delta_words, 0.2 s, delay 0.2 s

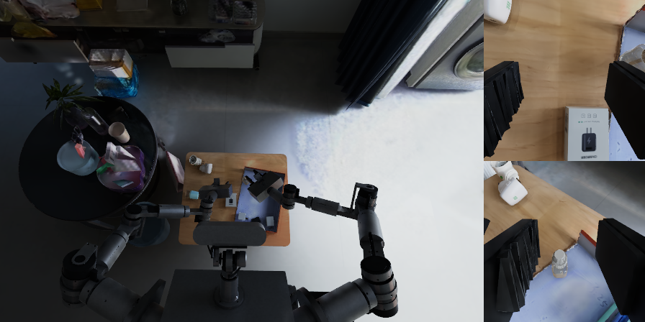R 69 1354 429, -47 63 62, 78 -3 62, 40. L -85 1420 400, 14 85 50, 98 -18 2, 59. Camera 1529, 1 94 35, 100 -1 0

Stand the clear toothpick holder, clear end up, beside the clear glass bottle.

R right 0 close 2 L left 90 down 16 away 13 tipnear 15 ccw 42 tipright 9 open 1
